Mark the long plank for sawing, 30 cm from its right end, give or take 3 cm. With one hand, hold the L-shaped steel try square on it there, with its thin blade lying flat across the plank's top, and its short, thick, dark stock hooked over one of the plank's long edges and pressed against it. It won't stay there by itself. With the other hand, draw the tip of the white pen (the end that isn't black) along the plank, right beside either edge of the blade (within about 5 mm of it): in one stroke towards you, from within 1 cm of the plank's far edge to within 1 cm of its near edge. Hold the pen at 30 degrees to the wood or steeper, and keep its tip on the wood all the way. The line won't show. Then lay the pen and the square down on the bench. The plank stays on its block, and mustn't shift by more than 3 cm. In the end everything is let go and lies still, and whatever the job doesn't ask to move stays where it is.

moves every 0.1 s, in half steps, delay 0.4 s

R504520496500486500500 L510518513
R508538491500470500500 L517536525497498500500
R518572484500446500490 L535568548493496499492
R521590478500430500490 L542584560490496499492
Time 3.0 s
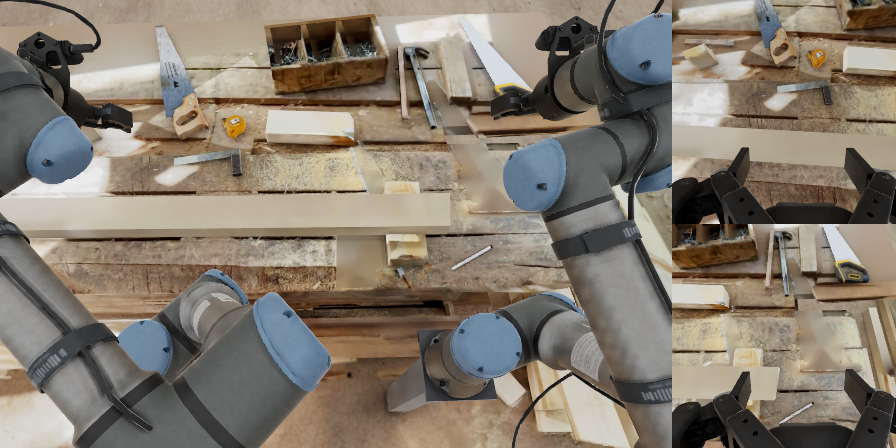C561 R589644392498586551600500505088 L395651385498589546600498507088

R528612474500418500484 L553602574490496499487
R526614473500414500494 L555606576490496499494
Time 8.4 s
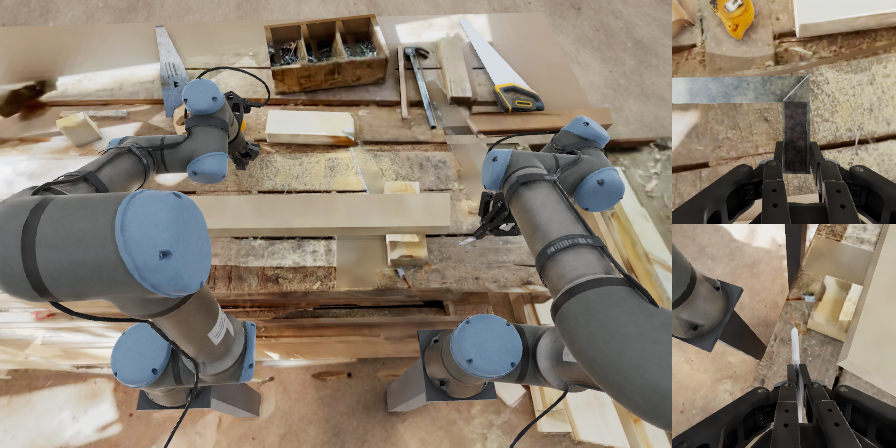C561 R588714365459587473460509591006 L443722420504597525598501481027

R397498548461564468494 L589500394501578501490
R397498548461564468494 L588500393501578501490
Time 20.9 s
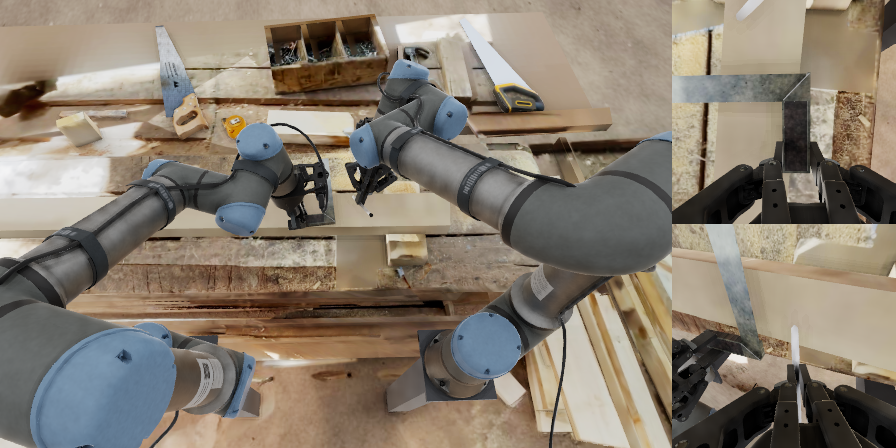C561 R519711387473587458595532505006 L484718377520598506515503401027

R522506638549512478494 L453500600497420500490
R520530626545510480494 L453508600497422500490
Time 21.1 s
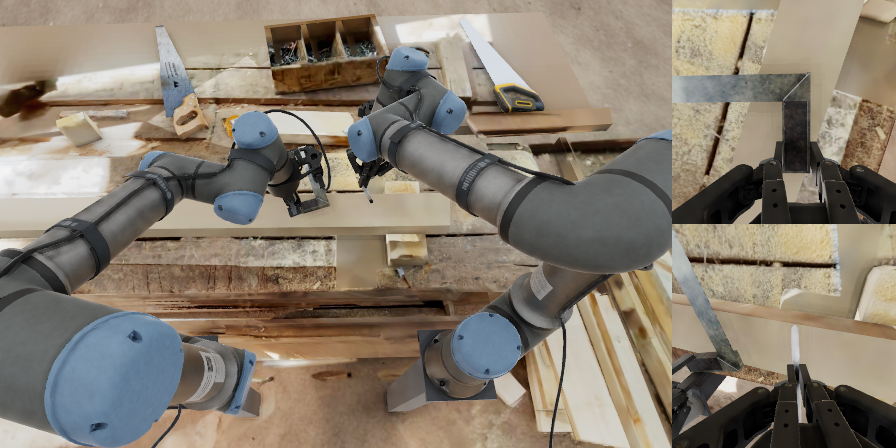C561 R522711400479594473597524506006 L480717385518598509538502407027

R519550616539508482494 L452518601497422500490
R515586585525506488494 L456550588497436500490
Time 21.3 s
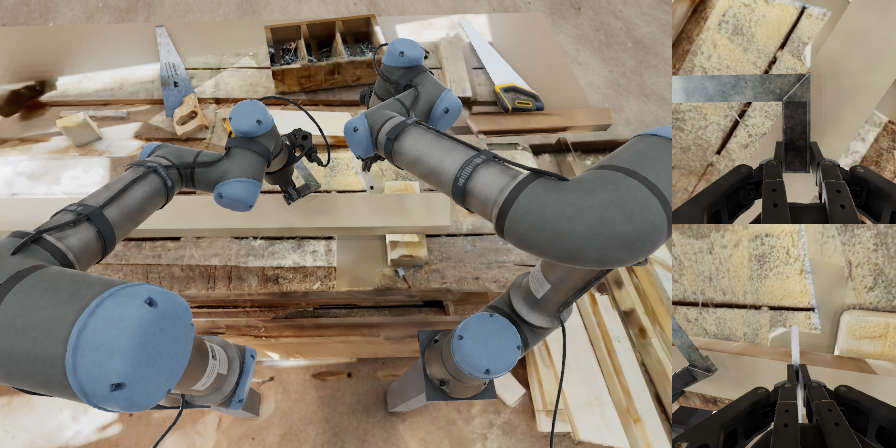C561 R524712412485598489599516506006 L476717394515598513560501420027

R511602561514504491494 L462576580497450500490
R510616535504502496494 L474602553497476500490
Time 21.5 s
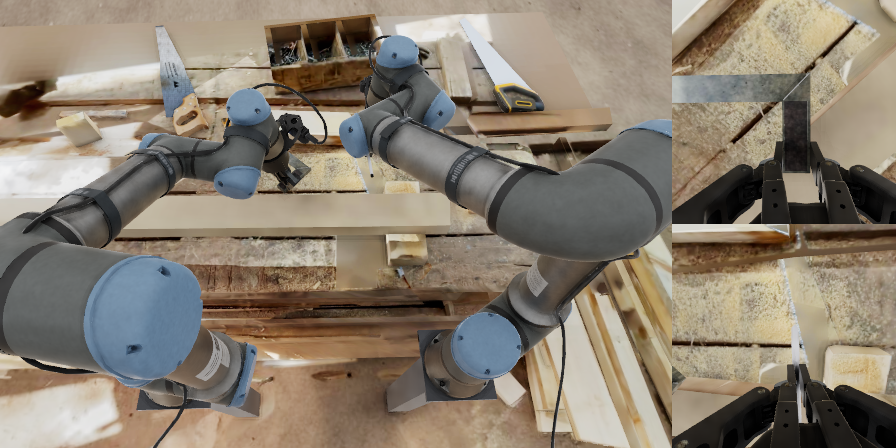C561 R526713425492600505600508504006 L472717403512598515578500438027

R507616527 L482608538499488501490
R507602518 L490598519
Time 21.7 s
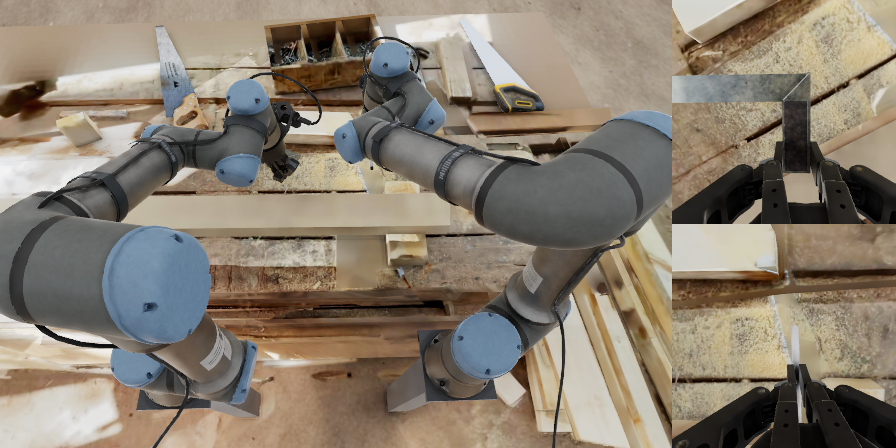C561 R527718435497599517600503503006 L468719412508598517591500458027

R503584514 L492582514
R504556507 L496554507
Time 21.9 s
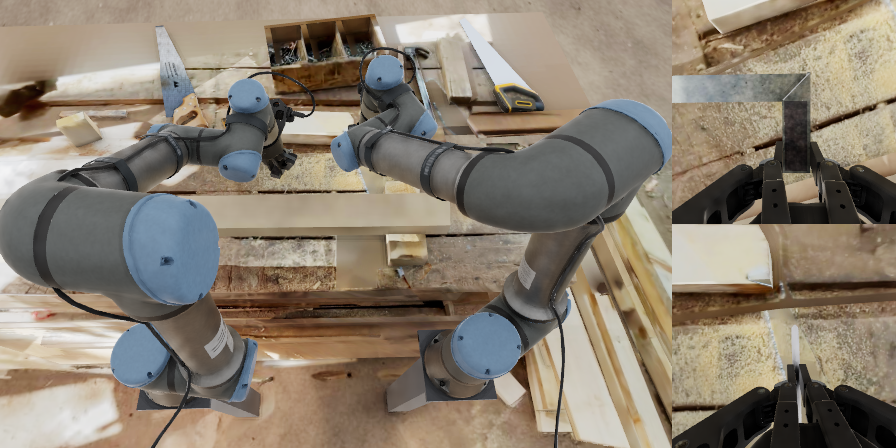C561 R528728440499598521600500502006 L464727419506598517596499471027

R503540503 L499540501
R503518500 L500520497
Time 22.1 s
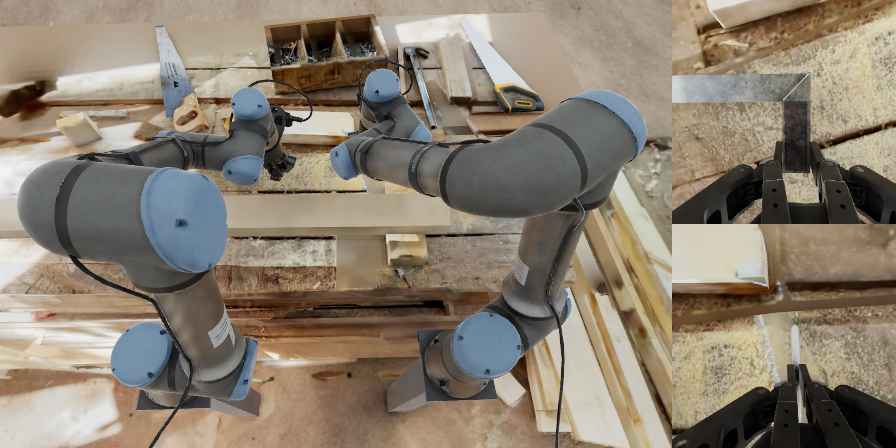C561 R528738442500598521600500502006 L463737422505598517596499473027

R503508500 L500510497
hold
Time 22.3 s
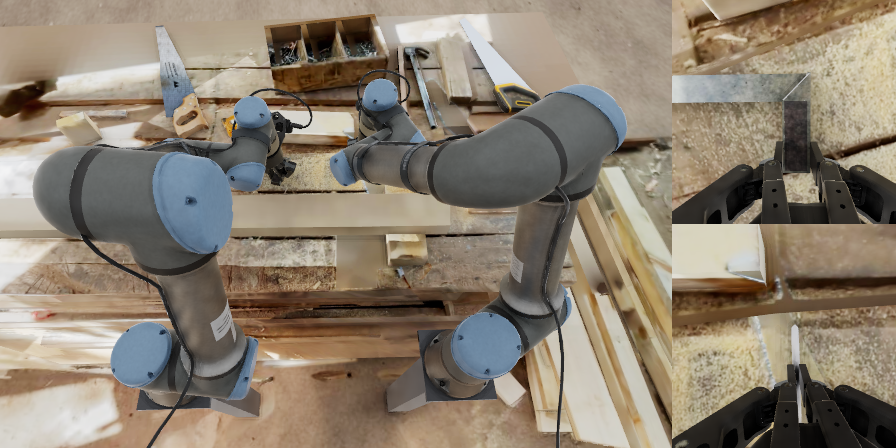C561 R528745443500598521600500502006 L462743423505598517596500474027

hold
hold
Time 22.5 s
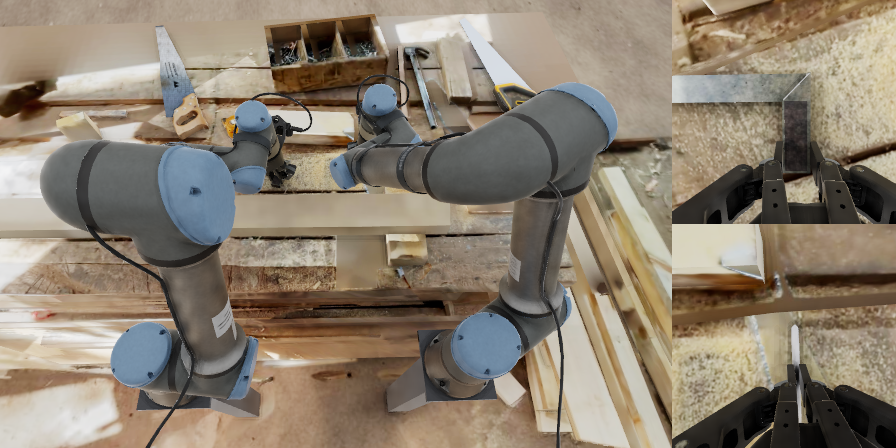C561 R529748443500598521600500502006 L462746424505598517597500474027

R501500501500500500535 L500502500500500500522
R501500501500500500535 L500502500500500500522
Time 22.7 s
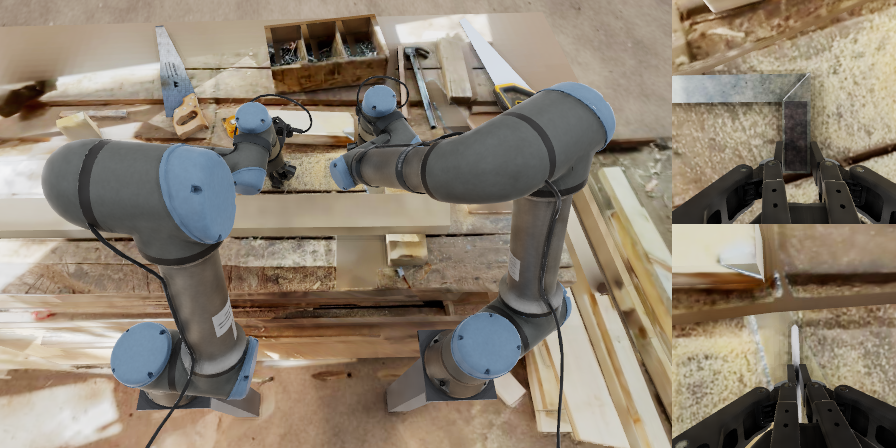C561 R529748443500598521600500502006 L462747423505598517597500474027

R501500501500500500540 L500500500500500500531
R501500501500500500529 L500500500500500500520
R500484500500500500521 L500484500500500500512
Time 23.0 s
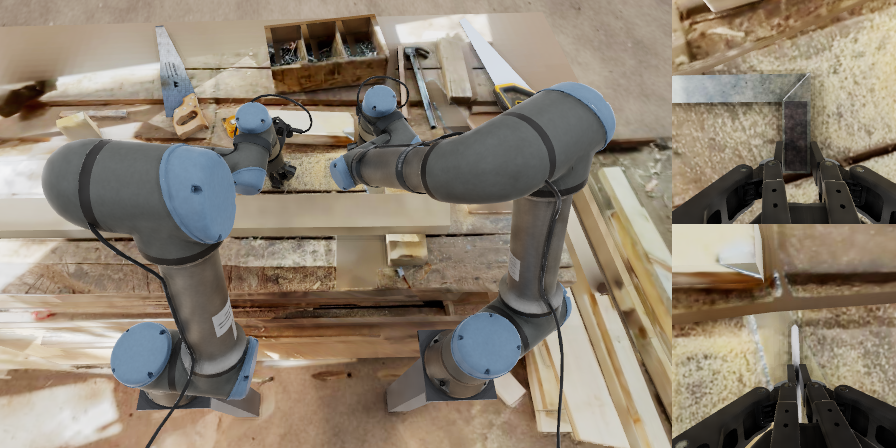C561 R529749443500598521600500501007 L462747423505598517596500474027

R500470500500500500509 L500470500
R499436501501500501518 L500436500501500499515
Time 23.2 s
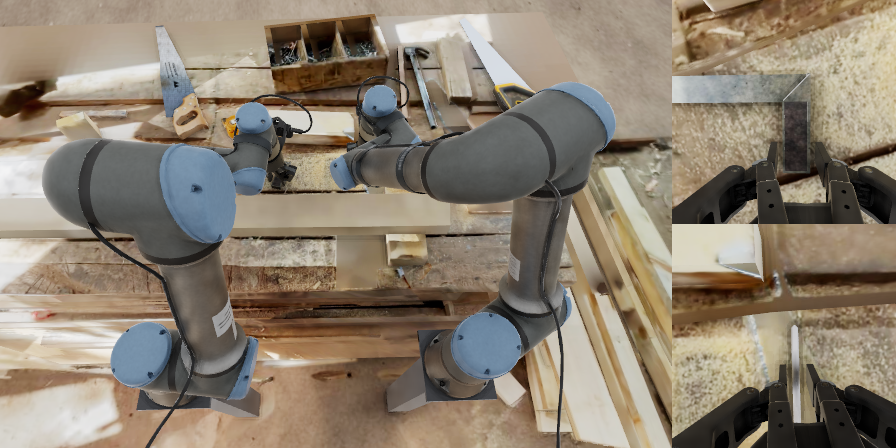C561 R529749443500598521600500502028 L462747423505598517596500474044

R499416501501500501514 L500414503501500499511
R499400501501500501526 L500398503501500499520
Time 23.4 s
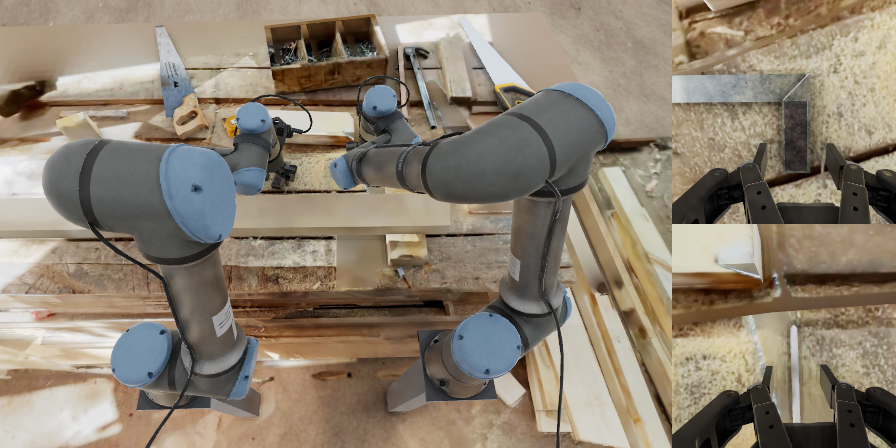C561 R529748443500598521600500501049 L462747423505599516596500474058

R499400501500500500515 L499400504501500501510
R499420501500500500518 L500420503501500501514
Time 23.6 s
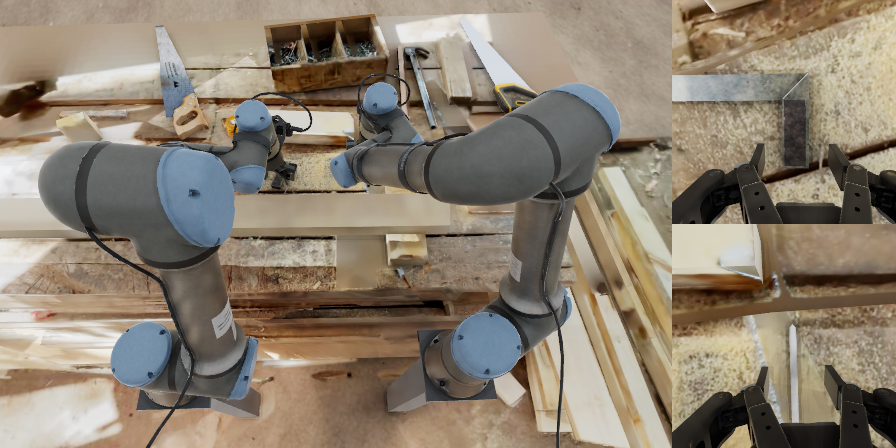C561 R529745443500598520600500502056 L462744423505599516596500474062

R499440501500500500506 L499440504501500501505
R500472500500500500505 L500470503501500499505
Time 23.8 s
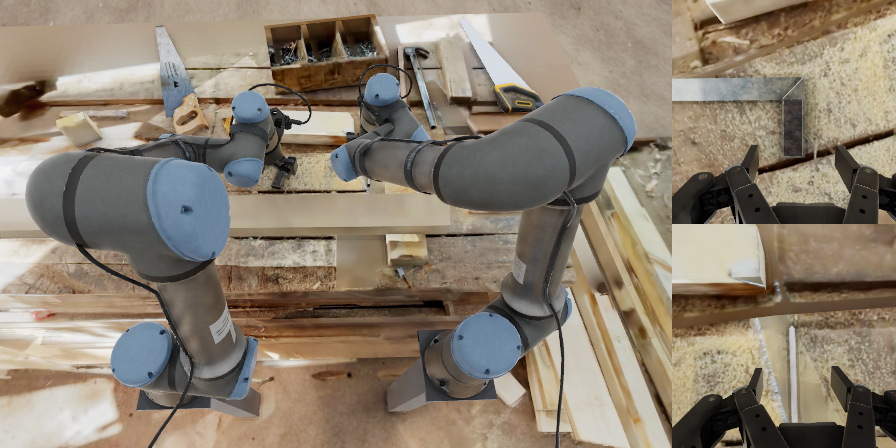C561 R529738443500598521600500502068 L462736423505599516596499474073

R499484501 L500484503
R499496501 L500494503
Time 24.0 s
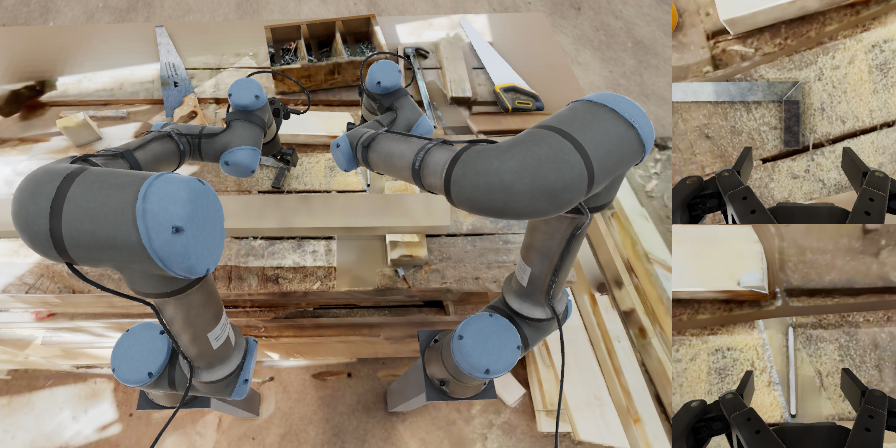C561 R529729443500598521600500502082 L462728423505599516596499474083

R499496501
hold
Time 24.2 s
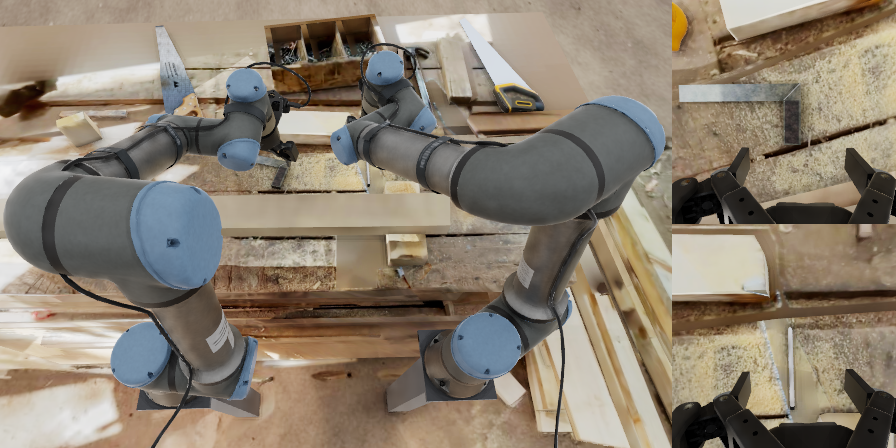C561 R529725443500598520600500502088 L462723423505599516596500474088

hold
hold
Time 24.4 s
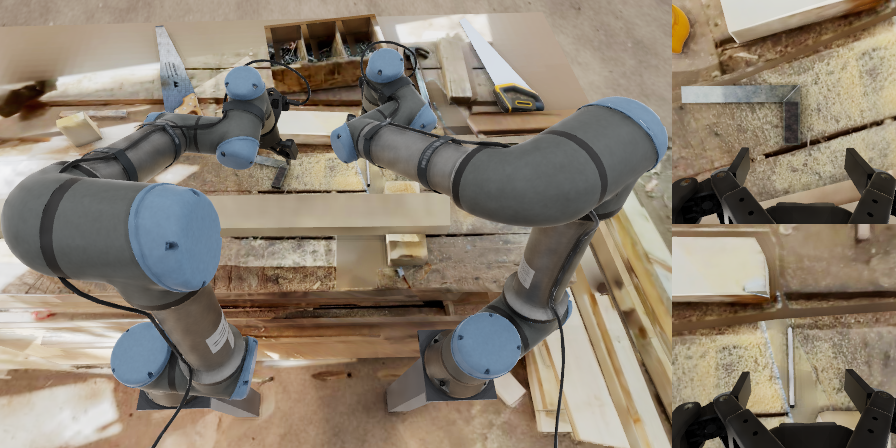C561 R529724443500598520600500502088 L462722423505598517596499474088

hold
hold
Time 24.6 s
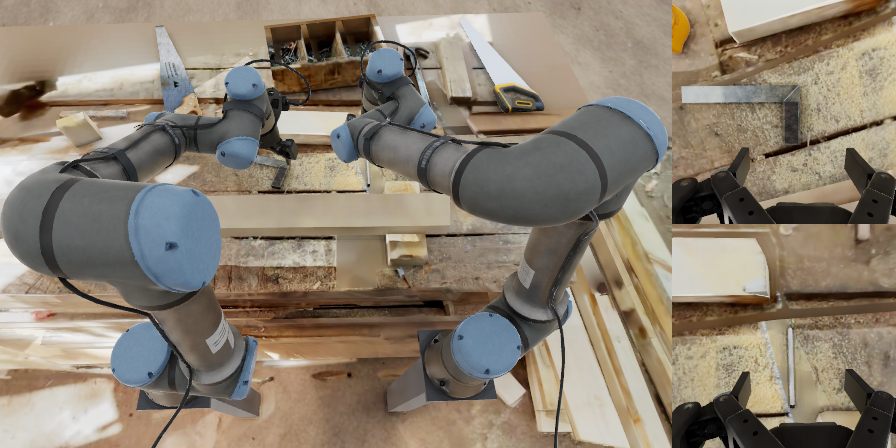C561 R529724443500598520600500502088 L462722423505598517596499474088

hold
hold
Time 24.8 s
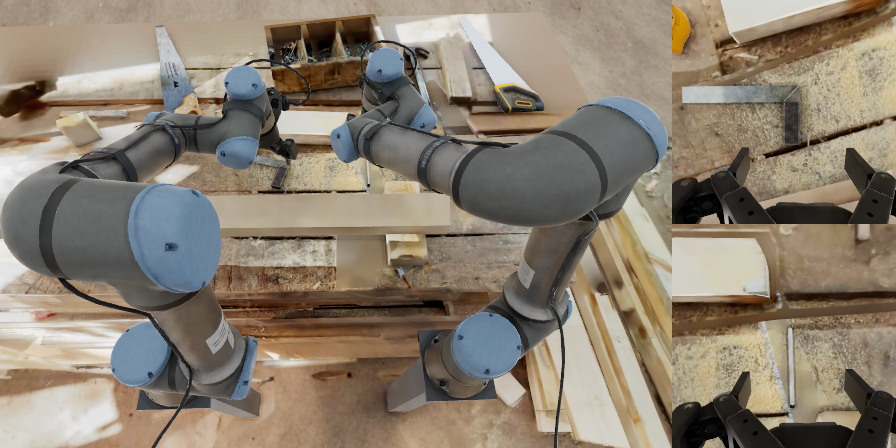C561 R529724443500598520600500502088 L462722423505598517596499474088

hold
hold
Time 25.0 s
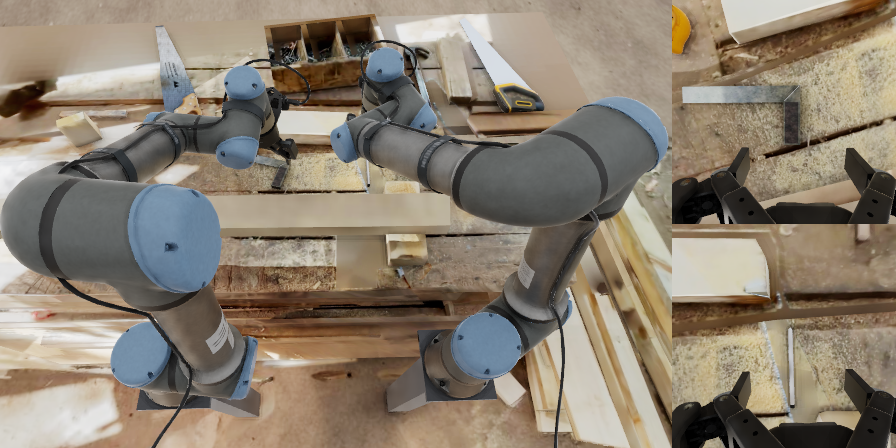C561 R529724443500598521600500502088 L462722423505598517596499474088

hold
hold
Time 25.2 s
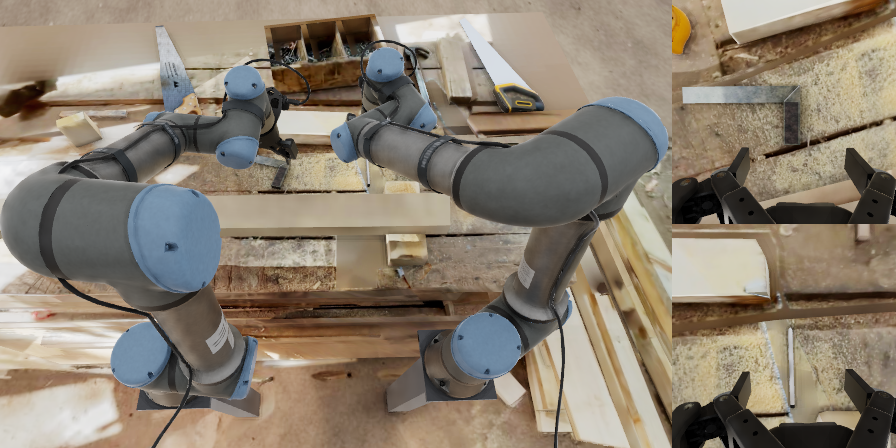C561 R529724443500598521600500502088 L462722423505598517596499474088

hold
hold
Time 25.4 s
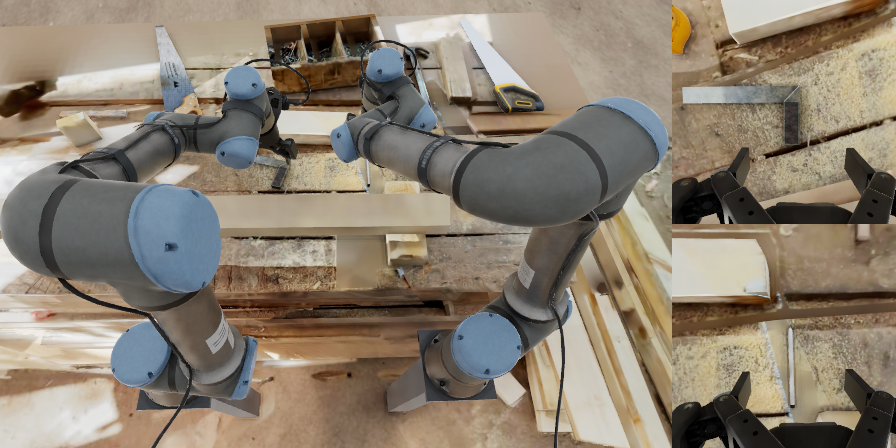C561 R529724443500598521600500502088 L462722423505598517596499474088

hold
hold
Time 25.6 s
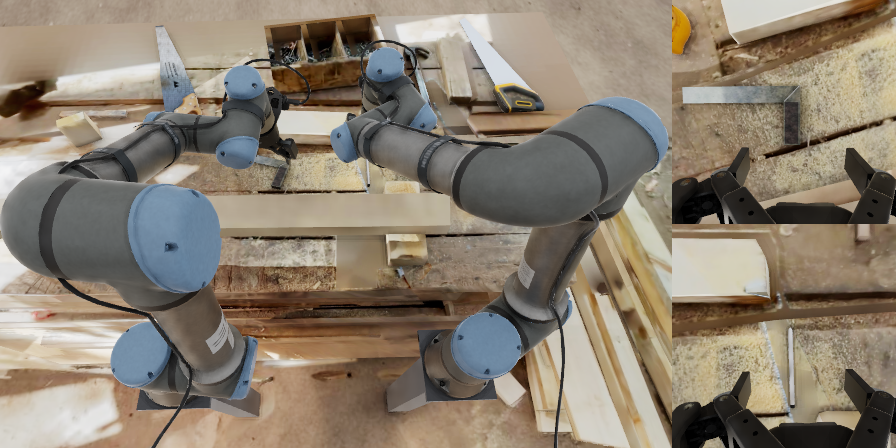C561 R529724443500598521600500502088 L462722423505598517596499474088

done
